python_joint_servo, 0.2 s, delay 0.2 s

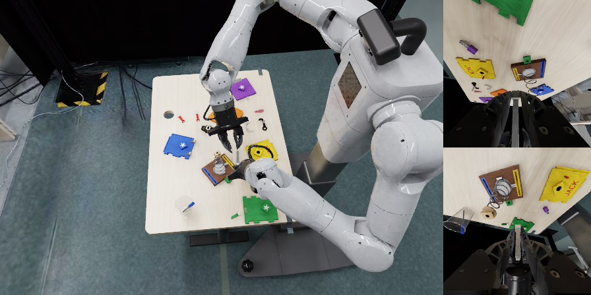R joints 12 -52 -44 -98 -125 1 -42, 342 -29 196, -21 56 -80, -94 -34 1, 25. L joints 85 -56 -58 -116 -171 -52 52, 327 9 137, 21 -57 -79, 94 34 0, 15. Camera 428 470 1071, -4 -50 -86, -100 9 0
right.servo_j([0.214, -0.906, -0.766, -1.719, -2.183, 0.010, -0.734])
right.gripper.move(0.025)
left.servo_j([1.483, -0.982, -1.007, -2.021, -2.983, -0.899, 0.911])
left.gripper.move(0.015)

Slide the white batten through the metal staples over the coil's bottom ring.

right.servo_j([0.180, -0.942, -0.765, -1.714, -2.184, -0.001, -0.691])
right.gripper.move(0.024)
left.gripper.move(0.000)
